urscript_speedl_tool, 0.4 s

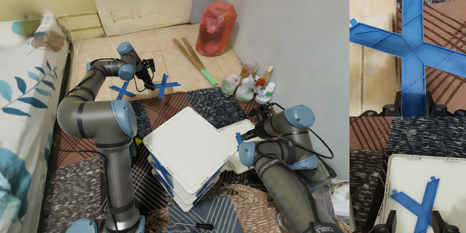R 339 742 426, -16 93 34, 90 0 43, 48. L -140 821 816, 37 93 6, 16 0 -99, 30. Camera 943, 0 81 58, 100 0 0

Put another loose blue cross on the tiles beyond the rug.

speedl(in_tool([-0.162, 0.031, 0.096, -0.18, 0.00, 0.49]), a=5) # right
rq_move(114) # right
speedl(in_tool([-0.102, -0.184, 0.126, 0.14, 0.00, -0.34]), a=5) # left
rq_move(252) # left
